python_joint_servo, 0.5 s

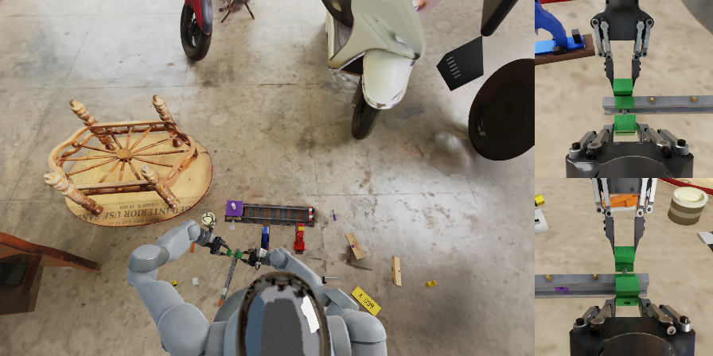R joints -45 85 -21 55 -8 -11 -29, 368 172 27, 18 69 -70, 97 -25 1, 30. L joints 8 -48 77 -51 -21 -23 44, 385 244 54, -13 -49 -86, -97 25 0, 30. Camera 46 17 1541, 47 1 -88, 0 -100 -1
right.servo_j([-0.777, 1.485, -0.368, 0.959, -0.146, -0.191, -0.504])
right.gripper.move(0.030)
left.servo_j([0.141, -0.829, 1.335, -0.898, -0.375, -0.408, 0.764])
left.gripper.move(0.030)

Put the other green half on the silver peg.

right.servo_j([-0.749, 1.482, -0.434, 0.940, -0.077, -0.192, -0.465])
right.gripper.move(0.000)
left.gripper.move(0.000)
